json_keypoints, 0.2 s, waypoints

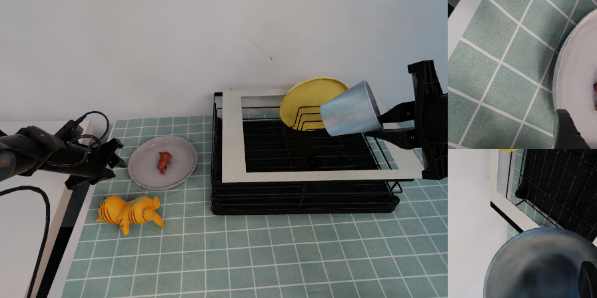R 308 -181 294, 61 43 -67, -69 -14 -71, 9. L 412 310 85, 48 -22 -85, 45 -77 45, 28. Camera 19 34 577, 67 3 -74, 0 -100 -4
{"right": {"points": [235.4, -232.2, 374.0, 318.2, -178.6, 304.2, 298.4, -182.6, 283.6]}, "left": {"points": [355.2, 336.3, 187.0, 423.3, 291.5, 95.8, 401.6, 328.6, 74.1]}}

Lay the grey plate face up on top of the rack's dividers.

{"right": {"points": [220.4, -237.3, 377.7, 301.7, -181.3, 308.5, 286.2, -182.6, 292.8]}, "left": {"points": [355.2, 336.3, 187.1, 423.2, 291.6, 95.8, 401.7, 328.5, 74.2]}}
